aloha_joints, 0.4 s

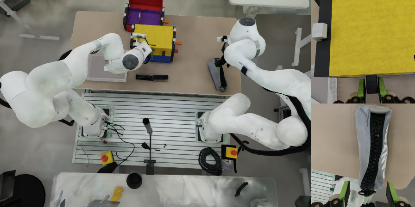R joints 44 -47 -38 -151 -26 98 13, 297 -418 146, -17 -4 -98, 26 -97 -1, 55. L joints -40 -23 -7 -152 44 148 -78, 367 88 150, 57 -2 -82, -3 -100 1, 19. Camera -173 -29 1164, 22 1 -98, 4 -100 0
[-0.692, -0.407, -0.130, -2.651, 0.764, 2.576, -1.356, 0.23, 0.775, -0.819, -0.670, -2.642, -0.456, 1.712, 0.228, 0.67]

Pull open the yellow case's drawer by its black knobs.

[-0.700, -0.430, -0.141, -2.672, 0.757, 2.570, -1.364, 0.00, 0.775, -0.819, -0.670, -2.642, -0.456, 1.712, 0.228, 0.67]
